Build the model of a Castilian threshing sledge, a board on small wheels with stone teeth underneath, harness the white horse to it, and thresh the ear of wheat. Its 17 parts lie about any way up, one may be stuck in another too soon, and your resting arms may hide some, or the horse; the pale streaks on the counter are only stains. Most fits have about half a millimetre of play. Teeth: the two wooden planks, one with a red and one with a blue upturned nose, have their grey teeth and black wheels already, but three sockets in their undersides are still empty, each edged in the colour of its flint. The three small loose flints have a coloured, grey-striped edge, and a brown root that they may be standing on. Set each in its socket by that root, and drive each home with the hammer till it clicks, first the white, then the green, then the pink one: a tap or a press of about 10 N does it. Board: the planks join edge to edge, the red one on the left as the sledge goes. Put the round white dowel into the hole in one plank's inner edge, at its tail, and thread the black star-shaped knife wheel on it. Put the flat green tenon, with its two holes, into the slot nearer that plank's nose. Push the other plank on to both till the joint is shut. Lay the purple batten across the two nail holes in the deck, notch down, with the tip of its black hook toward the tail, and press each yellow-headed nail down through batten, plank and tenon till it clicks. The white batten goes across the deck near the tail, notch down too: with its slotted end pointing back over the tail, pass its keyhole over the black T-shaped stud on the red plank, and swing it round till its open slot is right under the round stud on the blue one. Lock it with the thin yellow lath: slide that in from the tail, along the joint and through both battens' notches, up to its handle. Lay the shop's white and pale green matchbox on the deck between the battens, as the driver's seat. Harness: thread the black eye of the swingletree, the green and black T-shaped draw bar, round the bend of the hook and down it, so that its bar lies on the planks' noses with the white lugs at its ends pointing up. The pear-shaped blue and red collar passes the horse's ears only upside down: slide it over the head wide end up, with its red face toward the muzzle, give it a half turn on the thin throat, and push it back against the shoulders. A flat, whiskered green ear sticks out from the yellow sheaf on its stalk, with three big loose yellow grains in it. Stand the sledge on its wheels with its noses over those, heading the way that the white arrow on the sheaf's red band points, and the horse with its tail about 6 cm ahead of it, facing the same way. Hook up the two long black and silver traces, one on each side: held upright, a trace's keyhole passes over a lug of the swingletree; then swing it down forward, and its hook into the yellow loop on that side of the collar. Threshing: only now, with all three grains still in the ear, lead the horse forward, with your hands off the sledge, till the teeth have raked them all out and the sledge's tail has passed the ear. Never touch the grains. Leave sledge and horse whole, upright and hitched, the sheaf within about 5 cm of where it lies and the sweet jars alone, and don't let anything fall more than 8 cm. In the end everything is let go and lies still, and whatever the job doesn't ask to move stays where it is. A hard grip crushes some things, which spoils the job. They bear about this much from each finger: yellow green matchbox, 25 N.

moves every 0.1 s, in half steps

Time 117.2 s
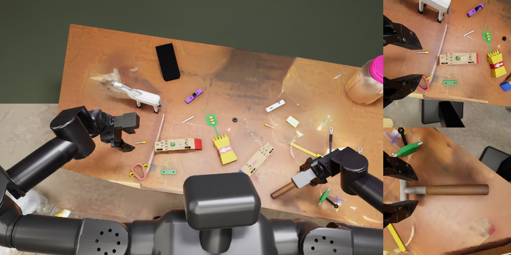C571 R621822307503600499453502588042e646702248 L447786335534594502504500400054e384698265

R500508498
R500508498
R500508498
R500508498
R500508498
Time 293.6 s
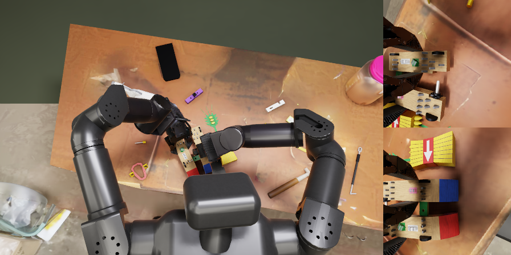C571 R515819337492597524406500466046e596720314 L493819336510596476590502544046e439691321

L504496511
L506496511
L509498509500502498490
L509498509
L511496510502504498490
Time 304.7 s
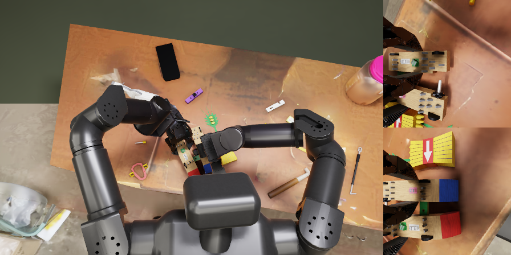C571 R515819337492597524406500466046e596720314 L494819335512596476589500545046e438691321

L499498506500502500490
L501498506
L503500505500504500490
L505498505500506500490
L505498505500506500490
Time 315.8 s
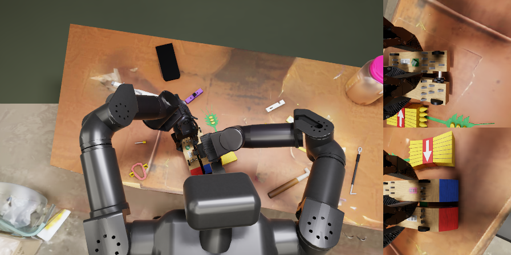C571 R515819336492597524406500466046e596720314 L499818338508597475594501535046e445693322

L512498504e496508499
L512498504e494508499
L512498504
L512498504
L512498504
L512498504
L512498504
L510498504
L509498505
L512498504
L512498504
L510498504
L510498504
L512496504
L512496504
L512496504505498497490
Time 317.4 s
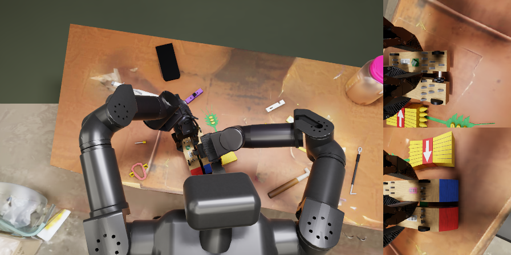C571 R515819336492597524406501466046e596720314 L500819338508597475593502535046e444694322

L514496504
L514496504
L513496506
L513496506
L515496506
L515496506
L517496507
L515496506
L515496506
L515496506
L515496506
L515496506
L515496506
L515496506
L515496506
L515496506
L515496506
L515496506
L515496506
L515496506
R496502499 L512498504
R496504499 L508502503
R496504499 L508502503
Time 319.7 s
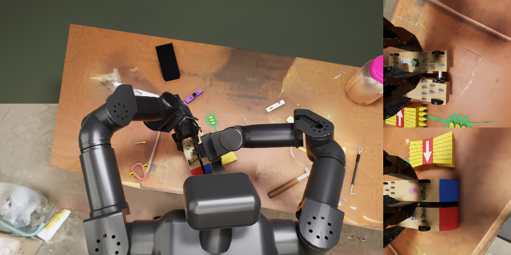C571 R516819337492597524406501466046e596720314 L500819338508597477593501536046e444694322

R498504498500500500514 L506500501498500498514
R500502498500500500505 L506500501
L506500501
R504502501 L504502501500500498496
R504502501495496509500 L502500500506498489492
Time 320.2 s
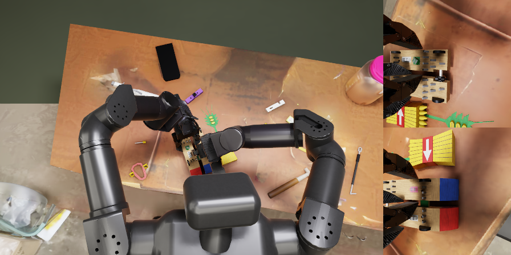C571 R515819337489597523406498465051e597720314 L500819338510597477593499536054e443694322

R504500499491494521500 L502498500510494477493
R508498499490494525500 L502494500510492473500
R508496499492494523500 L500492500508492473500
R510496502492494523500 L498492502508492473500e467480489
R510496502490494523500 L496494501510492473500e475476490
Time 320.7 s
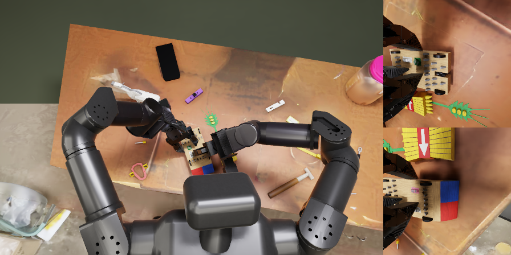C571 R514818335465593513413473459050e606718310 L501818338535593486587473541050e432692319

R511500506494498511500 L493496503506496489500
R509504507 L497498504
R502504502 L507498505
R500504500 L509498507e531482509
R500504500 L507500507e537478512
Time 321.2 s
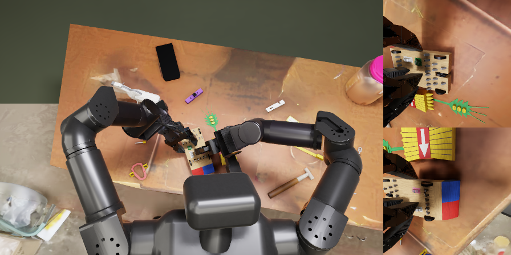C571 R514818336462592512414470459050e608718310 L502817338538592487586470542049e433689319

R498504498 L505500509
R496504497 L507498509
R494504497 L509498509
R493502495 L511498510
R491502493 L513498510e519492505
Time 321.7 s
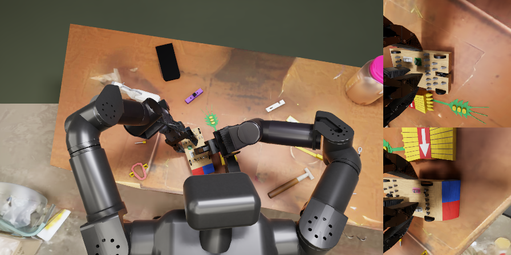C571 R514818336463592512413471460051e607718310 L502818338537592487586472542050e436688320

R491502493 L513498510e517492505
R493502493 L511498510
R493502493 L511496508
R493502493 L511496508
R493502493 L511496510
R493502491 L511496510
R493502491 L511496508
R493502491 L511496508
R493502491 L511496508
R493502491 L511496508
R493502491 L511496508
R493502491 L511496508
R493502491 L511496508
R497500493 L507496507
R501500494 L503494507
R505498495 L499494504
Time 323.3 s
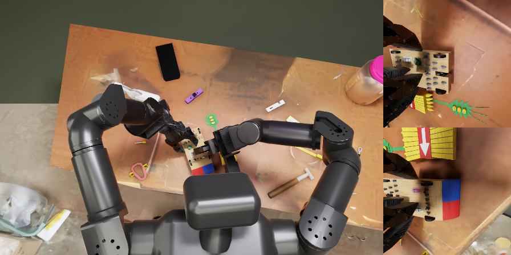C571 R513818336463592512413470460051e607718310 L502818338537592487586471542051e438686320

R509498497 L497494504
R510484500 L488480502
R512470504 L478468499
R513464508 L472462498e488454488
R515466508 L472460496e492452489
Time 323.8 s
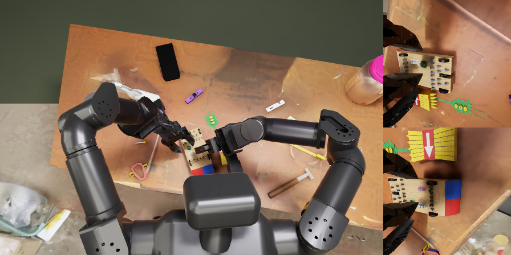C571 R514812335462592511414469459050e609715310 L498812337538592488586470542049e435681318

R507482509503502494540 L472470496502500500540
R500498512503504492540 L476480496502500500540
R493504509501504492540 L473486494502500500540
R494506511501504492525 L475484494502500500527
R492504511503502492513 L474484496500500500515
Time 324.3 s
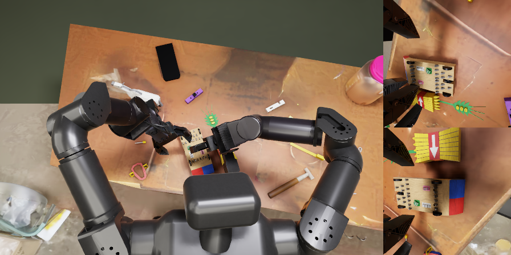C571 R513811337467593514412475461100e607714311 L492807334537592488586470541098e431674316

R495504509503502492506 L478486497500500498507
R495504509501502492500 L476488496e495480491
R494506511501504492500 L475488494e495478491
R494506513503504492500 L473486494
R495506509503504492500 L475486494
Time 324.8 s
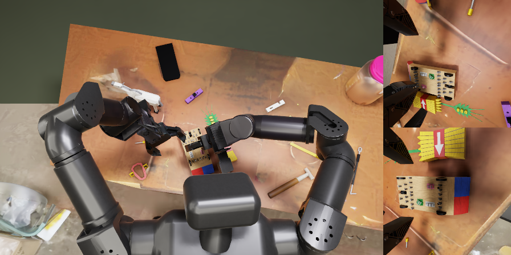C571 R510811340473595517410481462103e601715314 L486804332538592488586470542103e428670313

R495508509501504492500 L475486494
R495508507501502492500 L479486495
R495508507501502492500 L479486495
R495506507501504492500 L477486494
R496506510501504492500 L475486494
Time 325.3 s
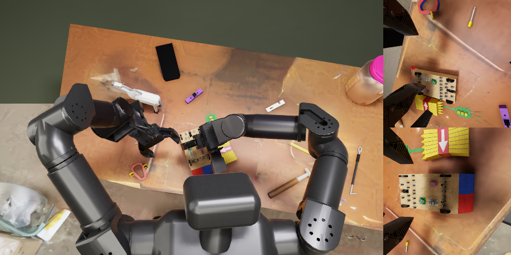C571 R507812342479596519408486464103e596716316 L480801330538592488586470542103e424667310

R497508508501502492500 L477486494
R497508508503502492500 L478488497
R497506508503504494500 L482490497e473498482
R499506506501502494500 L484492498e472502484
R501506504499502494500 L490490498
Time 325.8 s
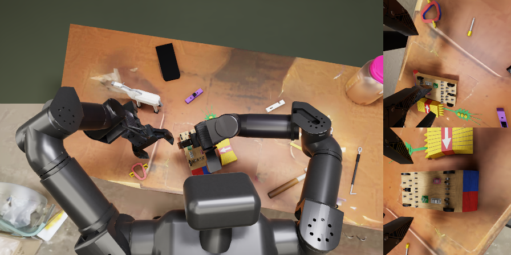C571 R505812343482596521407491465103e592716317 L475799329538592488586470542103e419666306

R501506504501502494500 L488490498
R501506506501502494500 L486492496
R501506506 L486494496
R501504506501502496500 L488494498e480502487
R503504505501502494500 L490494498e478504486
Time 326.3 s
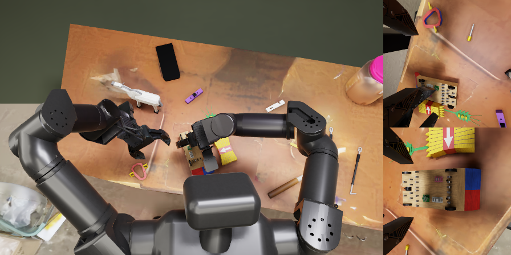C571 R504813344485597521406493466103e589716318 L472797327537592488586470542103e416665304

R503504505 L496494499
R503504505 L496494499
R503504505503502496500 L494496499
R503504505 L492496499
R504504503501502496500 L492496499e482506487
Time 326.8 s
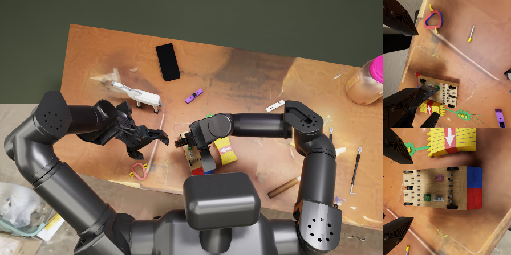C571 R503813345487597522406495467103e587717318 L470796327538592488586470542103e414665302

R504506503 L492496499e478508486
R504506503 L496496499
R504506503501502496500 L494496499
R504506503 L494496499
R502506500501500496500 L492496499
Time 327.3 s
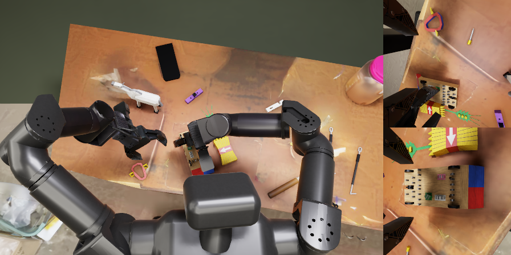C571 R502813345489597523406497467103e585717319 L469795326538592488586470542103e411666299

R506506503501502494500 L492496499
R506506503 L494496499e482508487
R506504501e501512496 L496498499e483508489
R506504501e503512496
R506506501
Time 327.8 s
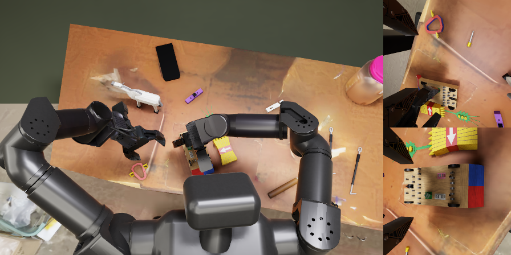C571 R502813345490597523406498467103e584718318 L468794326538592488586470542103e409666298

R510506504
R510504502
R510504502
R510504504
R508504503
R508504501
R508504501
R508504503
R508504503
R508504501
R508504501
R508504501
R508504501
R508504501
R506502503
R506502503
R504502501
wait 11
R502512500
R504522499
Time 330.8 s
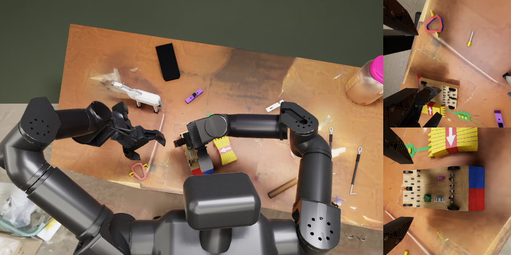C571 R503814346491597524405499468103e584719318 L468794326538592488586470541103e409666298

R505524497
R503522496
R500514498
R499512496
R498512498
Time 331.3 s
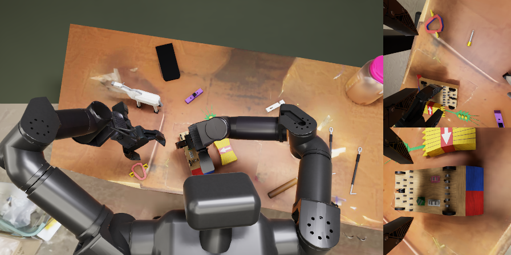C571 R505819345492597524405500468103e584721317 L468794326538592488586470541103e409666298

R498516498
R498514498
R498512498
R496510497500502500500e499516494
R496510497e499518492
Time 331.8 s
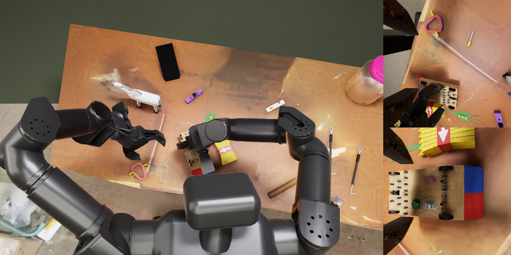C571 R506823346492597524405500469103e584723317 L468794326538592488586470541103e409666298

R495508495
R496506497
R496506499
R494506499
R494506499
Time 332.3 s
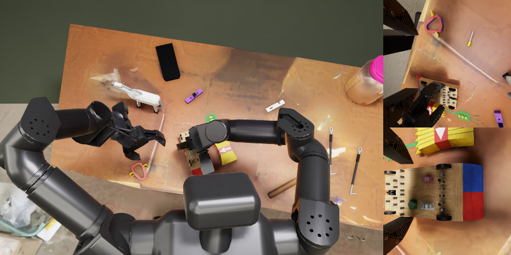C571 R506825345492597524405500469103e584725316 L468794326538592488586470541103e409666298

R494506499
R496504499
R494506499
R494506499
R494508497
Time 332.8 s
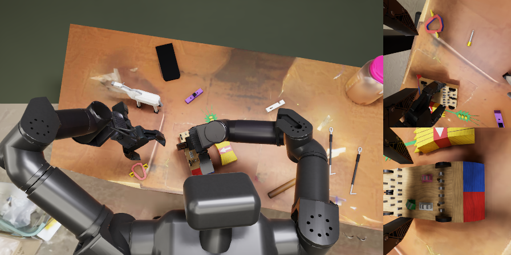C571 R505826346492597524405500469103e583725315 L468794326538592488586470541103e409666298

R496506497
R496506497e499514494
R494504499e499514494
R494502497500500502460
R496500499500500500460
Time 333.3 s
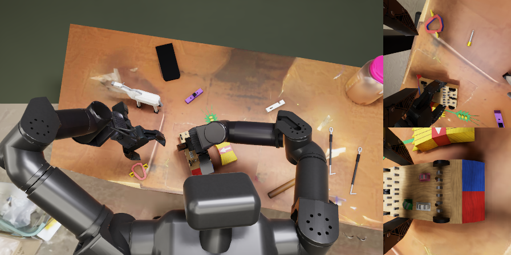C571 R505828345492597524405500469099e583727315 L468794326538592488586470541103e409666298

R498498500500500500460
R496498499500500500460
R496498499500500502460
R496498499500500502460
R496498499
R496498499
R496498499
R496498499
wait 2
R498468500
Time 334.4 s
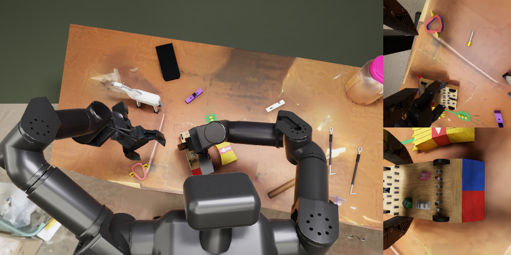C571 R505827345492597523405500469092e583727315 L468794326538592488586470541103e409666298

R500438500
R499420508
R500420510
R501450508
R501482506
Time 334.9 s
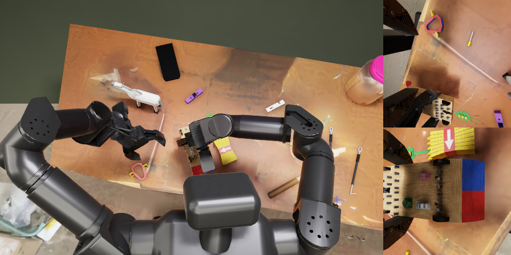C571 R505812345491597524405499469092e587722316 L468794326538592488586470541103e409666298

hold
hold
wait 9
R494498497495506503490e500504498
R482492487486520512490e509516491
R469484477474542524490e521532481
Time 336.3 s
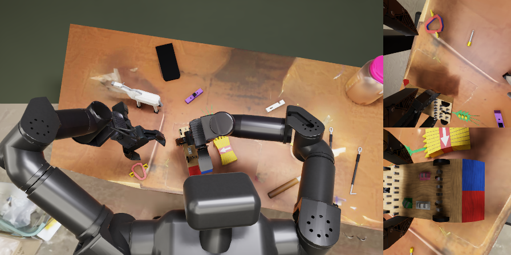C571 R504811344490597520403495475092e588722316 L468794326538592488586470541103e409666298

R468476471461560532490e533544469
R476470470450572535490e541554460
R490466476440582533490e544558448
R509468481433584530490e547556443
R529470484431582528490e550552437
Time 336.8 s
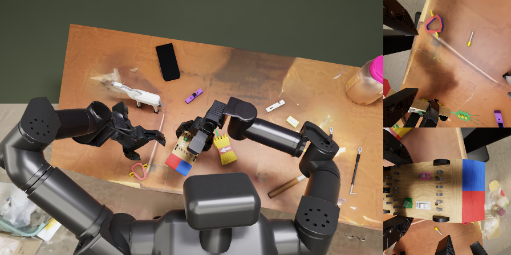C571 R500802337461591485421475556092e599735304 L468794326538592488586470541103e409666298

R545476485432576522490e551544435
R551480482435566516490e546536438
R549482481443552513490e537528445
R541486484458538510490e529520456
R524494490475522506490e518510473
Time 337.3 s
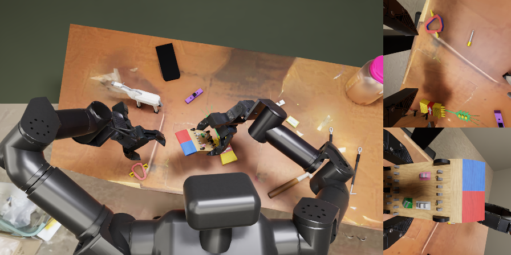C571 R512797333440573468459505591092e609742292 L468794326538592488586470541103e409666298

R507498493490508502490e506504489
hold
hold
hold
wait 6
L512496502492488499500
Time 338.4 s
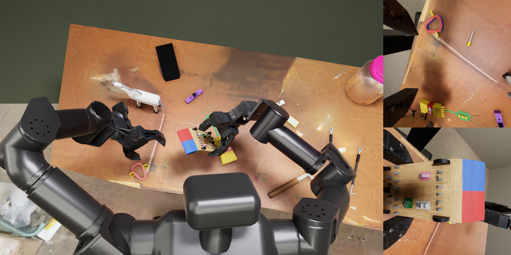C571 R512797333439572468461508592092e609743290 L469794326539591488585470544103e408667298

L522494503482478497500
L524494504481476495500
L524496502481476493500e486528500
L524496500479474493500e477534494
L526494504479472491500
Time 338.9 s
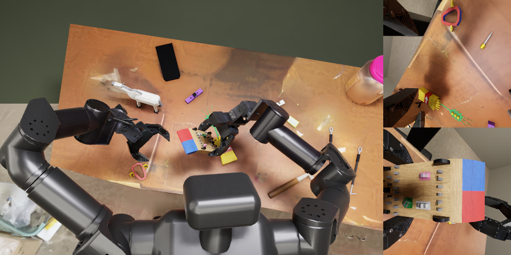C571 R512797333439572468461508592092e609743290 L475792327548586481570476567103e407672298

L526494504481474489500
L526494504483474489500
L524494500481474489500e474532486
L524494502482474487500e471536481
L528494502484472483500
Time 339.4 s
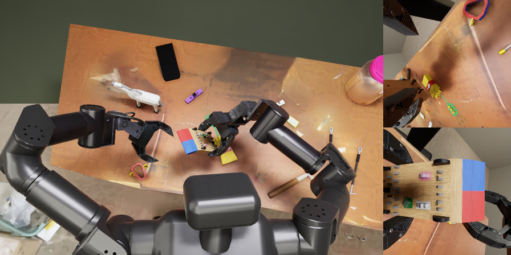C571 R512797333439572468461508592092e609743290 L482789328561577482549481585103e403678297

L524496502484474485500
L524494500484474485500
L524494502484474485500
L524494500484474483500
L526494500487474482500e477532478
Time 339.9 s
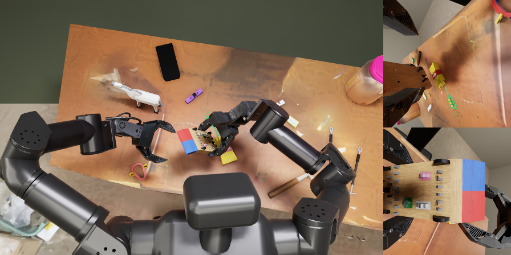C571 R512797333439572468461508592092e609743290 L489787330575565489525488596103e399684294

L527494496487474482500e477532476
L527492498487472482500
L527492498489474480500
L527494498489474480500
L527494496489474480500
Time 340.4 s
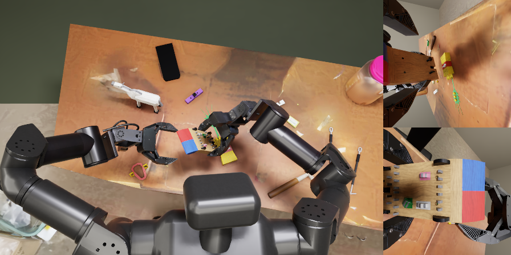C571 R512797333439572468461508592092e609743290 L495785331586552502501494600103e395690290

L527494496491474478500
L527494496493474479500
L525496494491474478500
L525494494493476479500
L519498493495482483500
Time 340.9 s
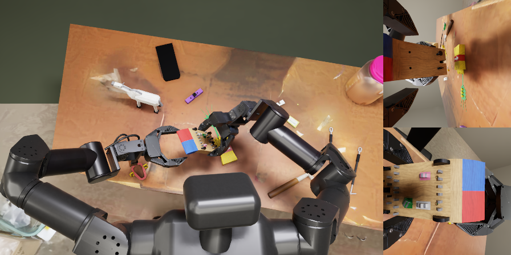C571 R512797333439572468461508592092e609743290 L501782332591534523475502597103e394699287

L517500493496486487500
L511500496497492493500
L511498492497492491500
L514494498500488488500
L517500493498488488500
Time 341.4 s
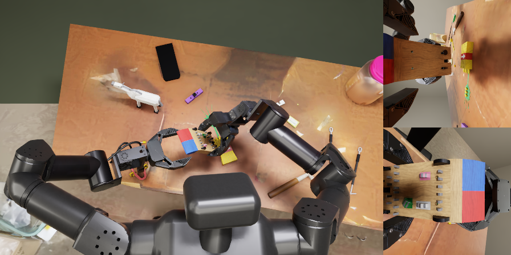C571 R512797333439572468461508592092e609743290 L504781333591525533464506593103e394703287

L515502494497490491500
L509502493499496496500
L507500495
L505500497
hold
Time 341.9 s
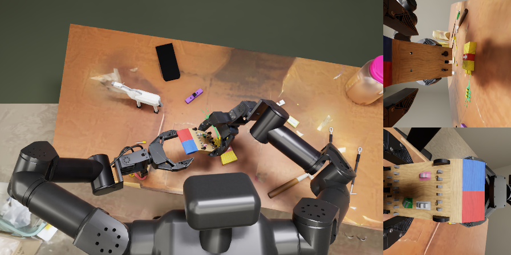C571 R512797333439572468461508592092e609743290 L506781332591523536462508592103e395706288

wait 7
L517504509
L532506513498498498500
L529504507
L522506501
L519506507
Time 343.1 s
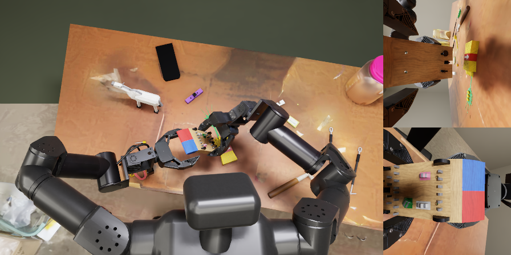C571 R512797333439572468461508592092e609743290 L511782334591522537461508592103e398708292

L514504504
L512506504
L511506506
L513504506
L514506504
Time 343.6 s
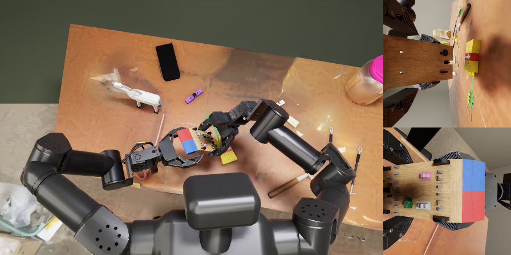C571 R512797333439572468461508592092e609743290 L515783335591522536461508592103e401709295

L514506504
L514506504
L510504504
L504504503
hold
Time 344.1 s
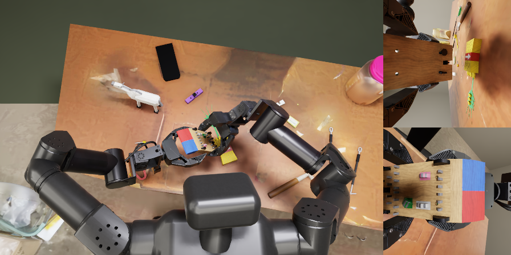C571 R512797333439572468461508592092e609743290 L517784336591522536461508592103e403710297

hold
hold
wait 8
L500500498500502500460
L500500498500502500460
L500500502502500500460
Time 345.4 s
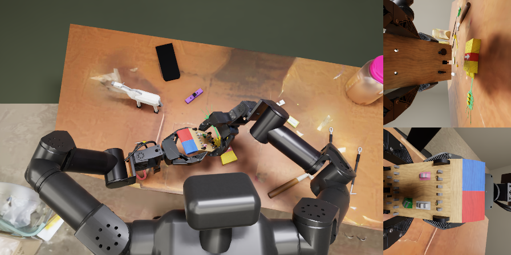C571 R512797332439572468461508592092e609743290 L517784336591522536462509592092e403710297

L500498500502500500460
L500498500500500500460
L500498500500500500460
hold
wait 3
R500500500500500500514
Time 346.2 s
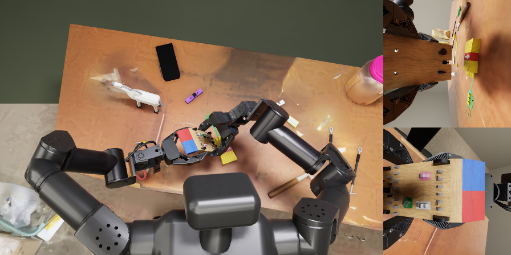C571 R512797333439572468461508592092e609743290 L517784336591522536462508592092e403710297

R500500500500500500512
R500500500500500500510
R502502500500500500506 L502494500
L502494500
L502496502
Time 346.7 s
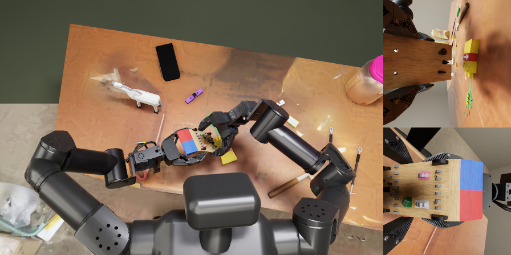C571 R512797333438572468460507592103e610742290 L517785336591523536462509592092e403710297

L502496502
L500496502
R519482509 L500496502
R536462518 L502496502
R544450527 L502496502
R542450527 L500496502
R526470518 L500496502
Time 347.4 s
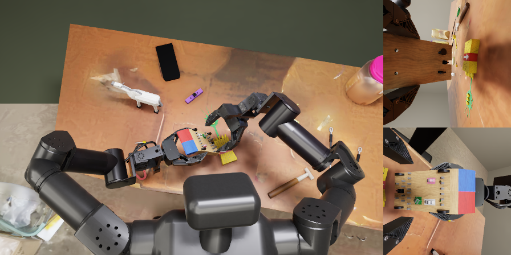C571 R520788336438571467460508592103e614739291 L517785336591523536462509592092e403710297

R511490510 L502496502
L502496502
hold
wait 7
R535486499e522490487
R612454495500502502500e567466458
